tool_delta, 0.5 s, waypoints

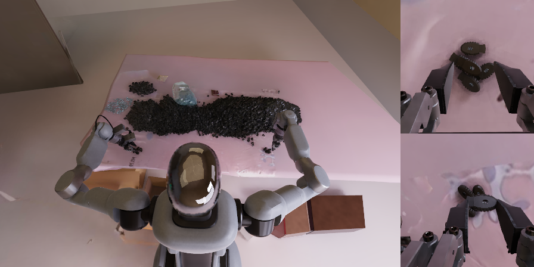R 458 1206 707, 1 100 0, -23 0 -97, 29. L -422 1232 720, 38 91 16, 38 0 -93, 44. Camera 1273, 0 83 56, 100 0 0

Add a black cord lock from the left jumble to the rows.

R449520493504512436494 L500500500500500500499
